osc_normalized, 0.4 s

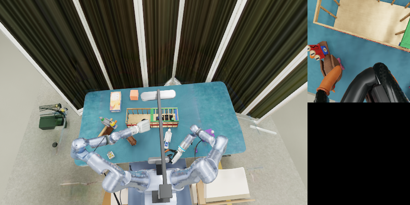R 186 -54 67, 43 57 -70, -89 16 -42, 30, tips -37 93 116, -59 118 140, -43 77 79, -57 76 66, -73 78 57. L 386 105 159, 18 20 -96, 23 -96 -15, 65, tips 17 83 131, 33 143 143, 30 84 80, 44 81 69, 59 84 56. Camera -103 22 1354, 51 -1 -86, -6 -100 -2

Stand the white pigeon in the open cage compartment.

[0.000, 0.000, 0.000, 0.000, 0.000, 0.000, 0.30, 0.000, 0.000, 0.000, 0.000, 0.000, 0.000, 0.000, 0.000, 0.000, 0.000, 0.000, 0.000, 0.000, 0.000, 0.000, -0.074, -0.279, -0.059, 0.034, 0.011, -0.187, -0.41, 0.000, 0.000, 0.000, 0.000, 0.000, 0.000, 0.000, 0.000, 0.000, 0.000, 0.000, 0.000, 0.000, 0.000, 0.000]
